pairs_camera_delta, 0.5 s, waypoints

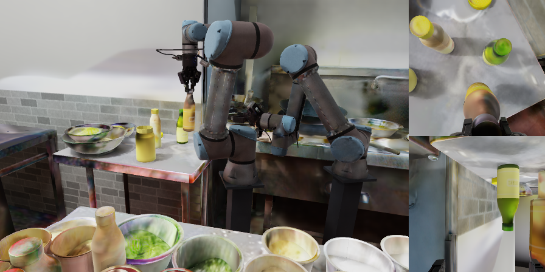R 145 -107 1445, -80 -19 56, -59 22 -77, 88. L -73 -233 1397, -2 96 29, 71 -19 68, 32. Camera 539, 1 -96 -29

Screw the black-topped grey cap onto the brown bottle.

R: position x=+91 y=-12 z=+45 rotation rx=-0.1 ry=+9.5 rz=+2.9 | L: position x=+29 y=+10 z=+50 rotation rx=+1.1 ry=-52.7 rz=-16.0 grip=-31
